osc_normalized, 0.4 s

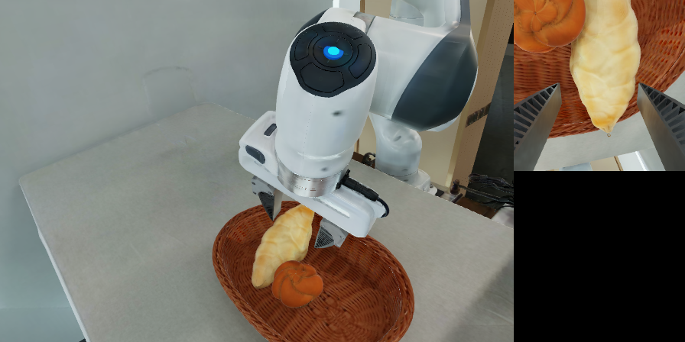R 451 82 74, -21 -38 -90, 28 -91 32, 84. Camera 746 414 489, -47 -69 -55, -77 62 -12

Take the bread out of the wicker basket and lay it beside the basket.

[-0.022, -0.041, -0.092, 0.000, 0.000, 0.000, -1.00]
